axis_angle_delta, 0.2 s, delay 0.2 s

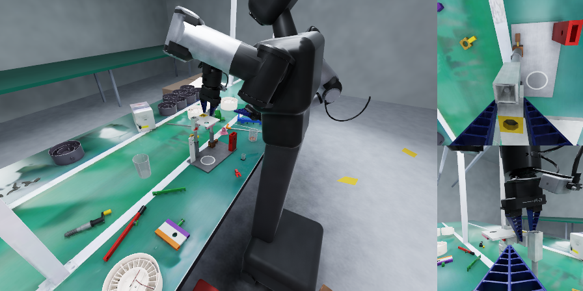R 213 -62 241, 61 73 31, 77 -64 0, 0. L 332 11 223, 13 -2 -99, -98 16 -13, 37. Camera -163 769 644, 41 -72 -56, -87 -50 0

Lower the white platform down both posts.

right position: 0.0 0.0 0.0; rotation: -0.60 -0.42 -0.69 0.1
left position: 0.0 0.1 -1.8; rotation: 0.39 0.84 0.37 0.2; gripper: 0.0
